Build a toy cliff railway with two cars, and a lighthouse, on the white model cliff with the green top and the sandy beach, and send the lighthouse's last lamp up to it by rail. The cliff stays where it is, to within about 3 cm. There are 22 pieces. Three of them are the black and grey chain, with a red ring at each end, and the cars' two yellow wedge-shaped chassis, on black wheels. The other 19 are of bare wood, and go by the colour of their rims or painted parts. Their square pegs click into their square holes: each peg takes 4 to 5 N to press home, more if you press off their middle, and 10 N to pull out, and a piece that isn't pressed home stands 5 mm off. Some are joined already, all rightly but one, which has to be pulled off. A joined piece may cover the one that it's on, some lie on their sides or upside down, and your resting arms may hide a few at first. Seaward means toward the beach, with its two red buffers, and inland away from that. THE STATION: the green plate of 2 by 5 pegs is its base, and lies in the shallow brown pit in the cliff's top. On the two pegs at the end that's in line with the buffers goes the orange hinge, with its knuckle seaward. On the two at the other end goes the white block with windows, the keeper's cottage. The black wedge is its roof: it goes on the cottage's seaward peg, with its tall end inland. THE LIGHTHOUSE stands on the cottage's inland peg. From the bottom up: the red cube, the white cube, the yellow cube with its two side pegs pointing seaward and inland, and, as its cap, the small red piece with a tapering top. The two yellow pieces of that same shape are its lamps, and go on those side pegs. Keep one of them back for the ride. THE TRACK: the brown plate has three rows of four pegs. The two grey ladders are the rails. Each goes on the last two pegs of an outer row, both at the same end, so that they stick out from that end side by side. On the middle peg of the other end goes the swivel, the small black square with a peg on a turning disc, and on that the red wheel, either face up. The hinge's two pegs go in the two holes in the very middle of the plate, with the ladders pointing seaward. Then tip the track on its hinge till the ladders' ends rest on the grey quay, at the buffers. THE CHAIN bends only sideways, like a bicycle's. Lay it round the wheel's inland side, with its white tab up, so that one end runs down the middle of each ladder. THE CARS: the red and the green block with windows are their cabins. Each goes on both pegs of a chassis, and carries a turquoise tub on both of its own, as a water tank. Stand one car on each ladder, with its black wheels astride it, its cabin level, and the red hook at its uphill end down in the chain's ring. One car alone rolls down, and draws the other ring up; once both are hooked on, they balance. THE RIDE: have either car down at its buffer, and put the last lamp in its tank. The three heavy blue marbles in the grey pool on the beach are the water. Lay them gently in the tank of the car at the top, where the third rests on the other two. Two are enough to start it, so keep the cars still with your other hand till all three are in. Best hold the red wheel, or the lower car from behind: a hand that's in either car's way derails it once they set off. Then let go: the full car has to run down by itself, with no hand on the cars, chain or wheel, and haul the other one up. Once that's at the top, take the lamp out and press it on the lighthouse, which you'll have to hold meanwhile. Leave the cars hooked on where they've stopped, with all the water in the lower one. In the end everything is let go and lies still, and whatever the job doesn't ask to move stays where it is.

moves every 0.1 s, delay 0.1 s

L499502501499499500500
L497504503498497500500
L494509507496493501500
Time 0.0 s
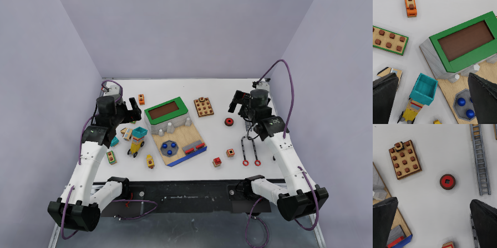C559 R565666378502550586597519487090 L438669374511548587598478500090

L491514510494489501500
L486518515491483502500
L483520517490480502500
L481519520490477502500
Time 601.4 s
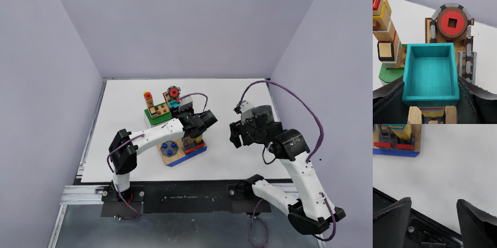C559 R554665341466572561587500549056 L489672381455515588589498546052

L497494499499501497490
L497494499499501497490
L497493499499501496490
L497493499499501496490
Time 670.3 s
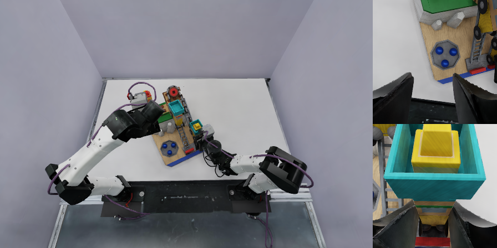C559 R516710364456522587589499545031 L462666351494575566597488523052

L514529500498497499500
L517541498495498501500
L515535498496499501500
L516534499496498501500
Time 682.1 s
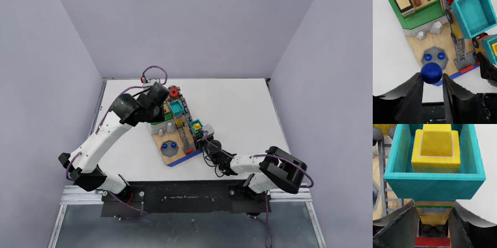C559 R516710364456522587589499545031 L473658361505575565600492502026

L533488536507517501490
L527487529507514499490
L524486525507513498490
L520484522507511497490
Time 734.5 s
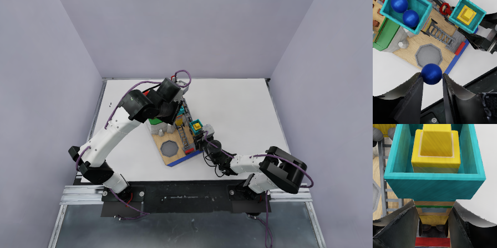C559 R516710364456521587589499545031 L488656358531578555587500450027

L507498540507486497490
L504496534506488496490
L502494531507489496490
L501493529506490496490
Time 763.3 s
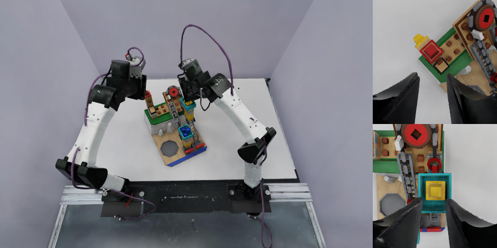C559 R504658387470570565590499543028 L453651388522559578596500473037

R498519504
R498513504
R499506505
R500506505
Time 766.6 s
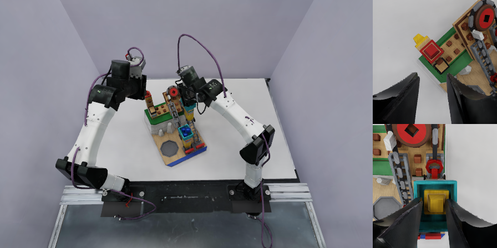C559 R502669390471571564590498543028 L453651388522559577596500473037

R502499499
R502499499
R502499499
R502499499
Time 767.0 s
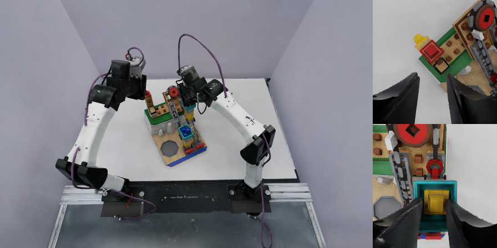C559 R502669390470571563590499544028 L453651388522559577596500473037

R502499499500501500481
R502499499499501500481
R501499498499500500487
R500499498499500500490
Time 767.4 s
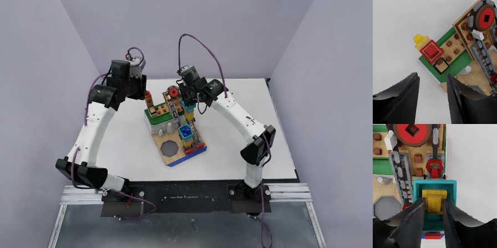C559 R503669390470571563590499544020 L453651388522559577596500473037

R500499499500500500490
R501499499500501500490
R501496499
R500493499
R500484499501500501490
R500476499502500502490
R499466500503500503490
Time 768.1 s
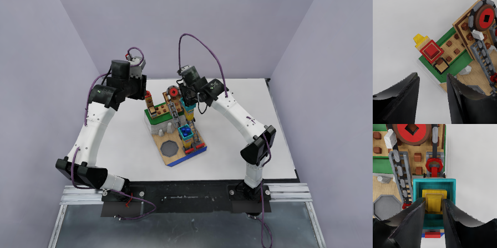C559 R503667389470571563590499544020 L453651388522559577596500473037

R498463501503501503490
R501468498502502502490
R503479495500503500490
R512491483497506497490
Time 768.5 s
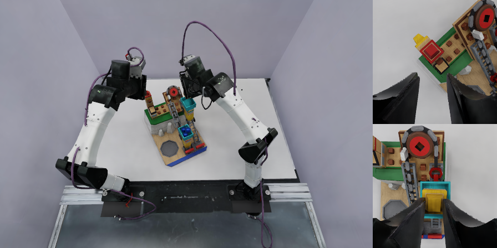C559 R503654389465565568590501545020 L453651388522559577596500473037

R519492475497510497490
R526494469497514497490
R531488461499516499490
R532485459500516500490
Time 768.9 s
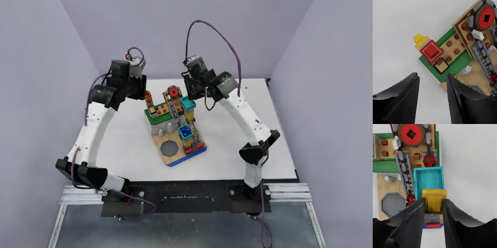C559 R508652384472568568592500538020 L453651388522559577596500473037

R537488466501519500490
R540496473500521499490
R534505483499519498490
R536511492498519498490
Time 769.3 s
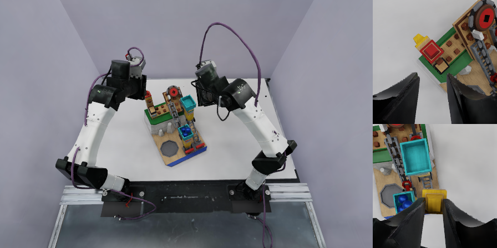C559 R518647374479567571596501527020 L453651388522559577596500473037

R538514500499519498490
R539514504499519498490
R543513509500520499490
R543510512502520500490
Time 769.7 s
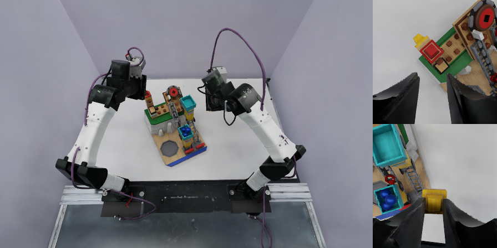C559 R528651370491570571599499513020 L453651388522559577596500473037

R545513513502521500490
R532508512502516500490
R530508514503516501490
R530511515503516501490
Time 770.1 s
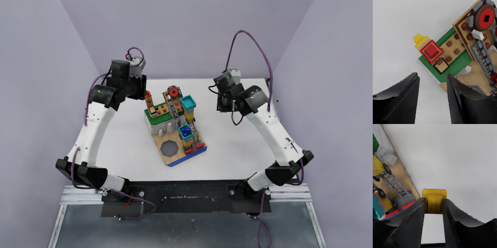C559 R543656372505571570600498495020 L453651388522559577596500473037

R536517515502518500490
R533523517502519500490
R524528519503518500490
R515525517503515500490
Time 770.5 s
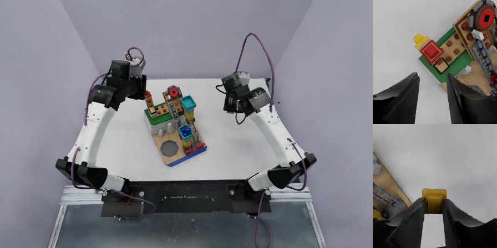C559 R553663375515573567598498481020 L453651388522559577596500473037

R504528518504513500490
R496529519505512500490
R492535520505512500490
R489539521504512499490
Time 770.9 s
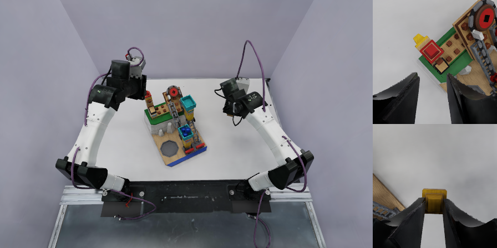C559 R555672377520573565596498472020 L453651388522559577596500473037

R483541522504510499490
R481545522503510499490
R485535518503508499490
R486533517504509499490
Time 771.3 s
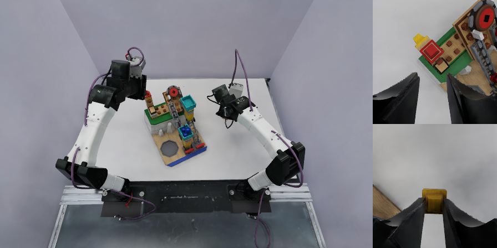C559 R552686381526573563594498465020 L453651388522559577596500473037

R485534517504509499490
R483541518504509498490
R486537515502508498490
R487538514502508498490
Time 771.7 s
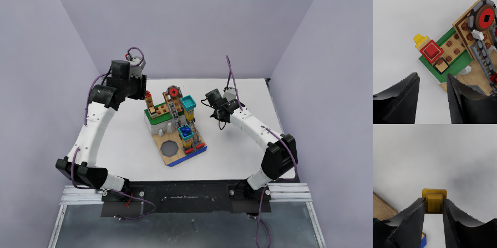C559 R548696384528573562592499460020 L453651388522559577596500473037

R487536514503508498490
R486540515503509497490
R489534511502507497490
R491533509502507497490
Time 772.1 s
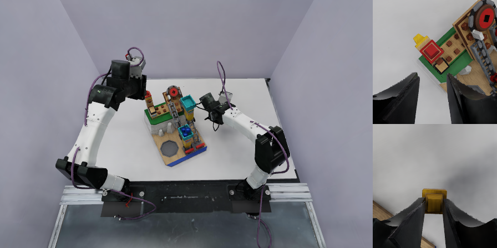C559 R544706387531574560589499455020 L453651388522559577596500473037

R494527507503506497490
R493526508504505497490
R494527506502505496490
R496522504502504496490
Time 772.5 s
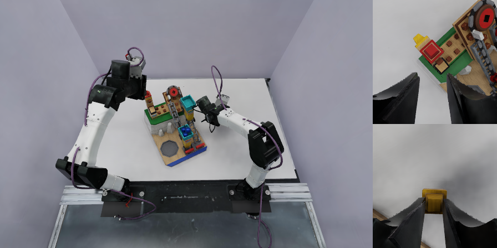C559 R542713389532573560588500452020 L453651388522559577596500473037

R497519503502504496490
R498517501502503496490
R499518501501503495490
R499519500500502495490
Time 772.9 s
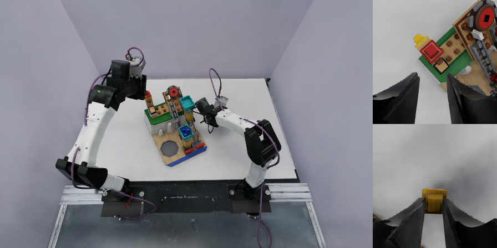C559 R541717390533573560587502451020 L453651388522559577596500473037

R499518500500502495490
R500517499500502495490
R500516499500502495490
R500515498500502495490
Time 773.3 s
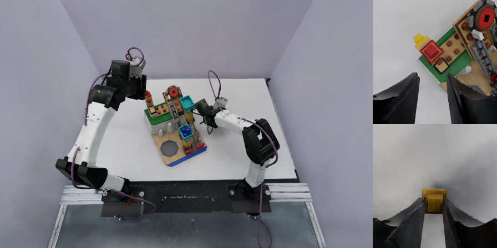C559 R541720391533573560587502450020 L453651388522559577596500473037

R500513498500502495490
R501511498500502495490
R500510498500502495490
R501510498500502495490
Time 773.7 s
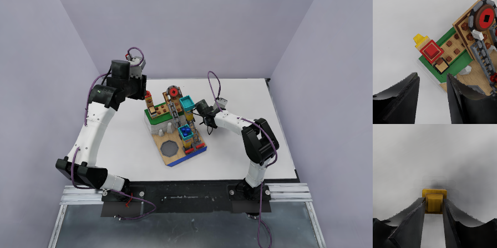C559 R541721391533573560587502450020 L453651388522559577596500473037

R501510498500502495490
R501510498500502494490
R501510498500502494490
R501510497500502494490
R500509497500501495490
R500509497500501495490
R501509497500501495490
R500509498500501495490
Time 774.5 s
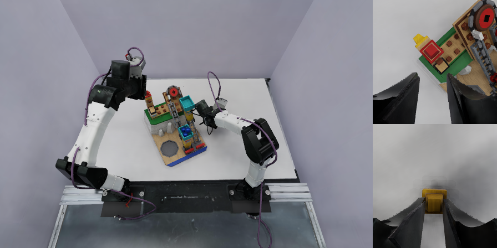C559 R541721391533573560587502450020 L453651388522559577596500473037

R500508498500501495490
R500508498499501495490
R500508498499501495490
R500508498499501495490
R500508498499501495490
R500508498499501495490
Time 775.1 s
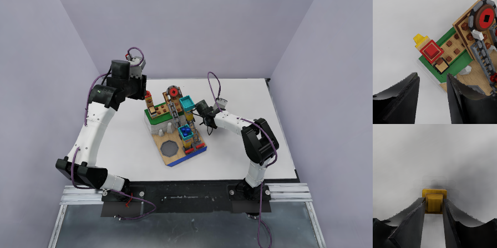C559 R541721391533573560587502450020 L453651388522559577596500473037

R500507498500501495490
R500503499500502496490
R501498500501502498490
R502496501
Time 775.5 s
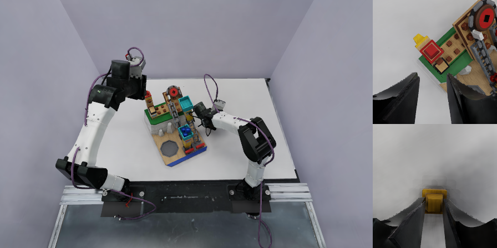C559 R541724390536572559587498450020 L453651388522559577596500473037

R501495502
R501495502
R501495502
R501497502
R501499502501500500490
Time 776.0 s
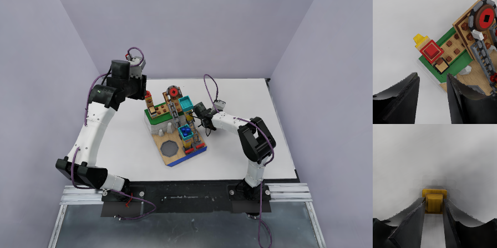C559 R541724390537572559586497449020 L453651388522559577596500473037

R500501502
R500504502501498500490
R500506502
R500508502
R501508500
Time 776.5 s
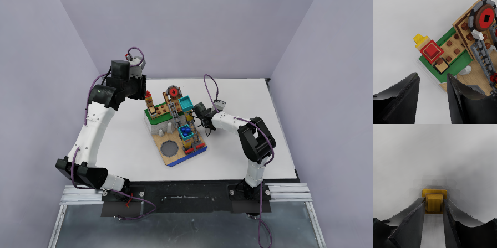C559 R541724390536571560586499449020 L453651388522559577596500473037

R501507500
R502507499
R502506498
R502506498
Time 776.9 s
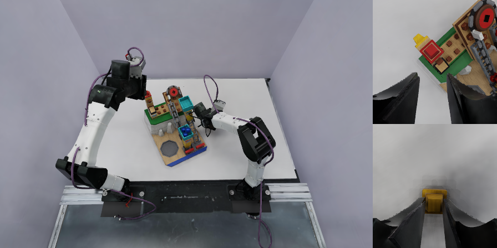C559 R541725391536571560586499449020 L453651388522559577596500473037

R502506498
R502506498
R502506498
R502505498
R501504499
hold
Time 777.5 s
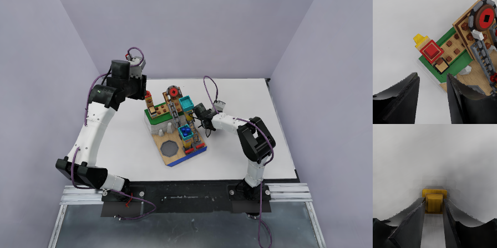C559 R541726390536571560587498450020 L453651388522559577596500473037

hold
hold
R501501500500499500526
R501500500500500500526
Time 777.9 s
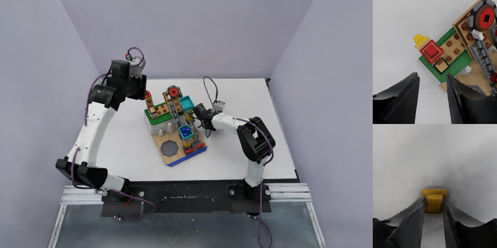C559 R541726390536571560587498450020 L453651388522559577596500473037

R501500500500500500522
hold
hold
hold
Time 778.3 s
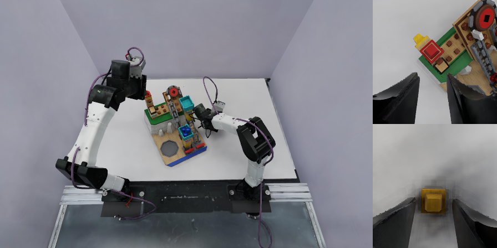C559 R541726390536571560587498451044 L453651388522559577596500473037

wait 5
R500500500498500502511
R499501500496500503511
R499503499491501505509
R497506498487501508500
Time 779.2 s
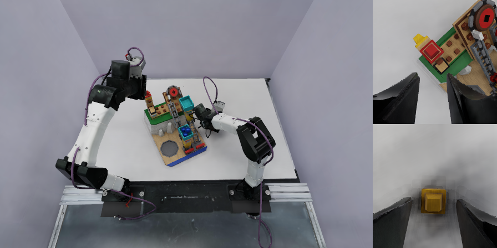C559 R541727390536572560587497451055 L453651388522559577596500473037

R496507500483502510500
R495507499482502512500
R494506496484502511500
R494505494486501510500
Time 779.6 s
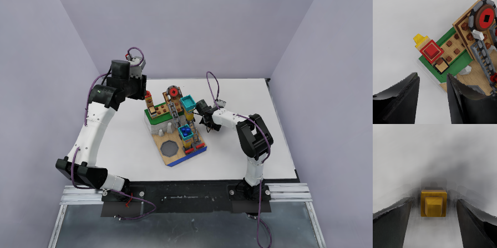C559 R541728391533579551586496450055 L453651388522559577596500473037

R494502493490501508500
R494500496494501506500
R495498498496501505500
R495497501498501505500
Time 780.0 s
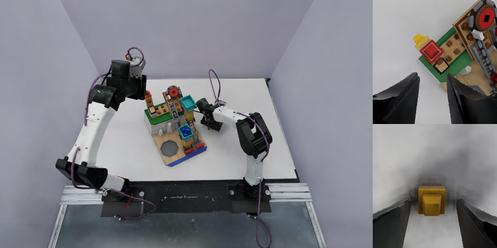C559 R541730389529585543586495450055 L453651388522559577596500473037

R495497502498501504500
R496497502499502504500
R496496502499502504500
R496496502499502504500
R496497502499502504500
R496497502499502504500
R496496502499502504500
R496497502499502504500
R496497502499502504500
R496496502499502504500
R496496502499502504500
R496497502499502504500
R496497502499502504500
R496496502499502504500
R496496502499502504500
R496497502499502504500
R496497502499502504500
R496496502499502504500
R496496502499502504500
R496497502499502504500
R496496502499502504500
R496496504499502505500
R496496505499502506500
R496496505499502506500
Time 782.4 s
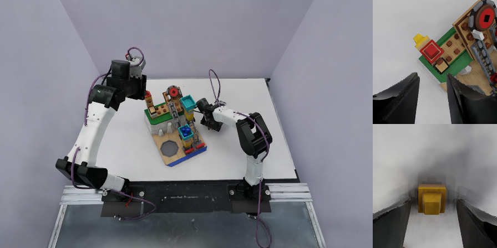C559 R541730388529586542587496450055 L453651388522559577596500473037

R496495505500502506500
R496496504500501504500
R497498503501501502500
R497497503
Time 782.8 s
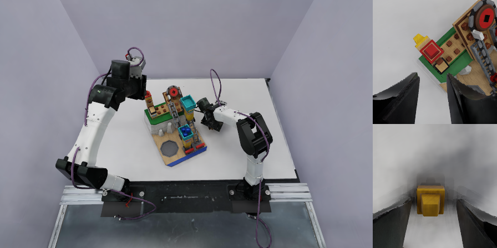C559 R541731389528587541586496450055 L453651388522559577596500473037

R497497503
R497497503
R497497503
R497497503
R497497503
R498497503
R498497503
R497497503
R497497503
R497497503
R497498503
R497498503
R497497503
R497497503
R497498502
R497497503
R497497503
R497497503
R497497503
R497497503
R497497503
R497498502
R498498502
R498499501
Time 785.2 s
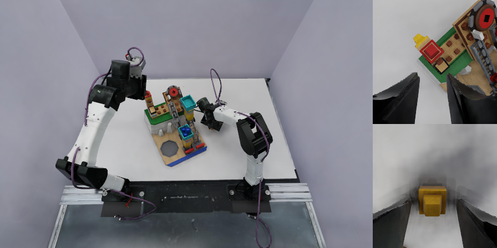C559 R541730389528587542586497449055 L453651388522559577596500473037

hold
R499499501500500501462 L500501500499499500520
R499499500500499501462 L500502501498497500519
R499495500499499501472 L501506501496492500515
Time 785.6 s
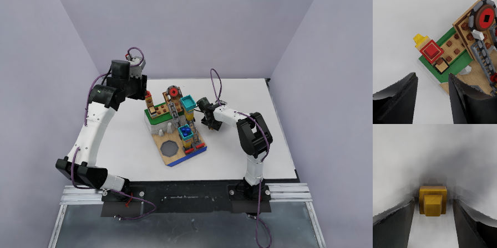C559 R541730389528587542586497449038 L453651388522559577596500473048

R499491500499499501488 L503509502495488501500
R499480500499499501488 L504511502493482501500
R500472499499499501488 L505511501492478501500
R501465497 L503511502491474500500
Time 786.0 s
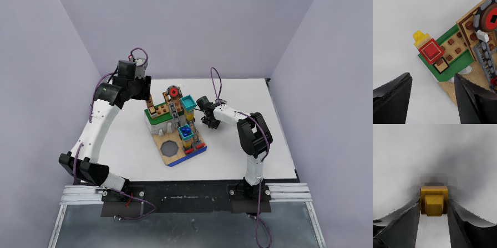C559 R540728390527586542586498449030 L454655390514564575598500482056

R502462495 L499512501491472500500
R503467493 L496509499493477500500
R504470493 L496510496492476500500
R504476492 L497509496492476500500
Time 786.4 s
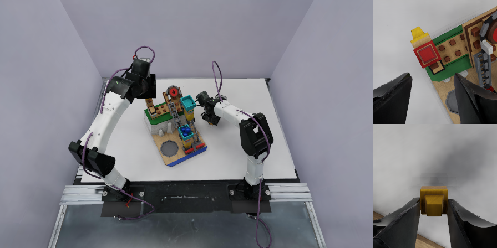C559 R539720391527586543586499449030 L456660392499570571600499503056

R504481493 L498505496494480500500
R503485494 L498509496493481500500
R503487495 L496510493493482501500
R502487496 L497507494494482500500
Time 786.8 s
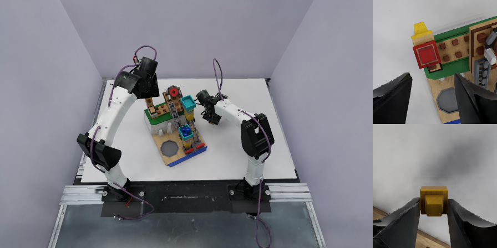C559 R540718391528587541586497449030 L457662392489575566598499518056

R502487497 L498505494495486501500
R501487497 L498506493495486501500
R501487497 L498505493495486501500
R501487498 L498504494496487501500
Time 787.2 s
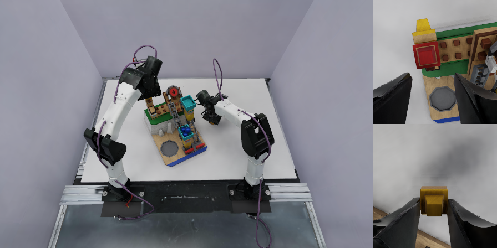C559 R540718390528587541586497449030 L458665393481578559595498532056

R501487498 L498504493496489502500
R501487498 L496504492496490502500
R501487498 L496501493497493503500
R501487498 L496499493498495503500
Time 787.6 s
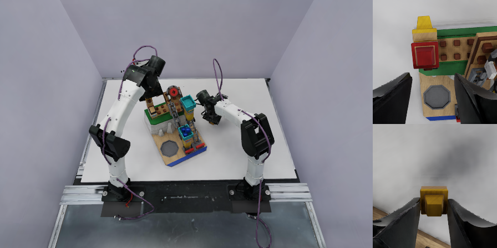C559 R540718390528587541586497449030 L458667393477580555591498540056

R501488498 L496499493499497503500
R501491499 L496498493499498503500
R501497499 L496498494499498503500
R501502499 L496498494499498504500
